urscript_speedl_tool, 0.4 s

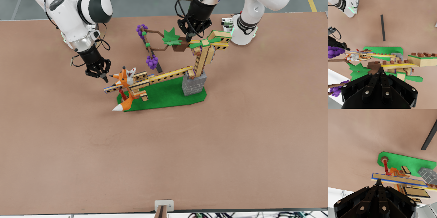R -291 815 450, 26 89 -37, 87 -5 49, 0. L 82 600 505, -20 98 -5, 94 21 26, 1. Camera 1046, -2 94 34, 100 2 0

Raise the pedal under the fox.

speedl(in_tool([-0.015, -0.005, 0.009, -0.01, -0.01, 0.00]), a=5) # right
rq_move(254) # right
speedl(in_tool([0.000, -0.014, 0.015, -0.30, 0.01, 0.00]), a=5) # left
rq_move(255) # left
